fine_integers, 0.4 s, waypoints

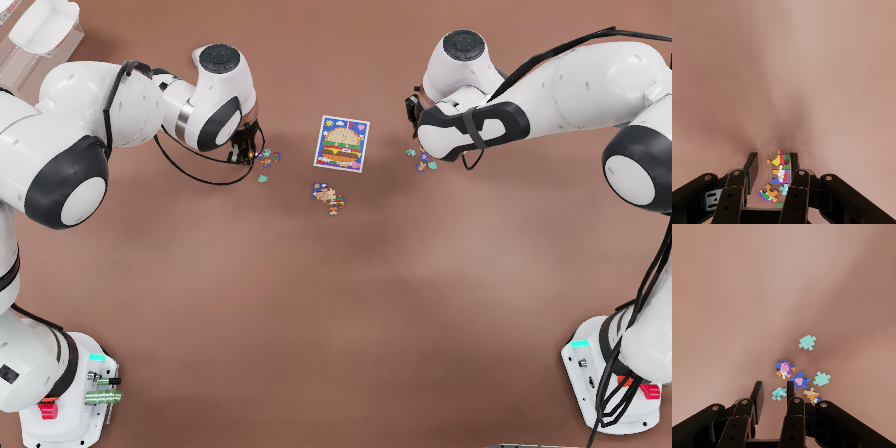R 463 -191 47, 4 5 -100, -83 -56 -6, 27. L 456 185 18, 0 0 -100, 96 -26 0, 31. Camera -187 17 1302, 34 -1 -94, -3 -100 0
46268,-19122,4652,-27226,14401,-283,2670,45569,18519,1792,24958,19064,-94,3142

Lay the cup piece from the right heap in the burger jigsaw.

46507,-20350,2327,-27480,14041,-366,2700,45940,18438,1930,24962,19035,73,3138
